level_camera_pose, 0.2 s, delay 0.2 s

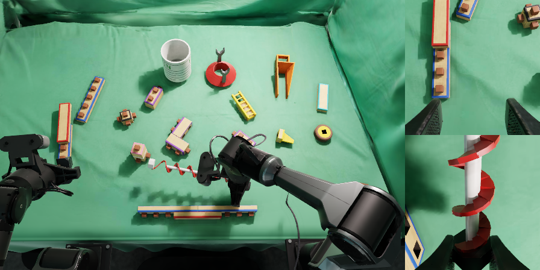R 113 791 197, 18 98 0, 17 -3 98, 25. L -319 651 201, -6 79 60, 100 0 10, 48. Camera 851, 1 92 38, 100 -1 0
R528698299518598500517497598025 L420663300494579560600500510048

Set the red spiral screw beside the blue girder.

R530709297527596499499501600000
